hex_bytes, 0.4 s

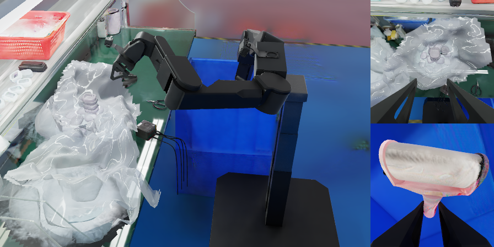R 294 1372 2130, -10 99 7, 67 1 75, 29. L -261 747 1425, -64 77 9, 12 -1 99, 61. Camera 1107, 0 56 83, 100 0 0

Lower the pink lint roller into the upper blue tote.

7A68DDA247ED81F883CF0800800800800800800618
